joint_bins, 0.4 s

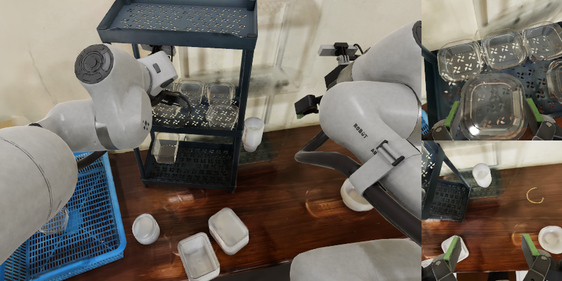R joints -3 -60 -8 -159 0 127 -5, 361 -354 411, 49 6 -87, -1 -100 -8, 87. L joints 6 -23 -38 -141 -28 160 18, 500 7 389, 57 -29 -77, -46 -89 0, 88. Camera -117 -2 925, 64 -12 -76, -18 -98 0

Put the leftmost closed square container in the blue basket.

154 168 109 151 167 121 131 76 111 101 139 108 120 120 129 210
